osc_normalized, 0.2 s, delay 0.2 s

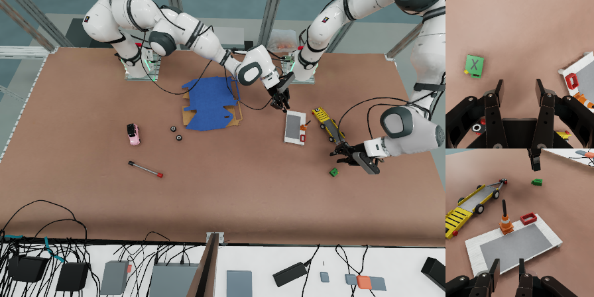R 331 369 114, 49 60 -63, 78 -63 0, 28. L 596 597 97, -4 -38 -92, -59 -74 33, 51. Camera 839 28 932, -32 0 -95, -2 100 1

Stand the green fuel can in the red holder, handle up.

[0.000, 0.000, 0.000, 0.000, 0.000, 0.000, 0.36, 0.068, 0.072, 0.005, -0.045, -0.219, -0.024, -0.15]
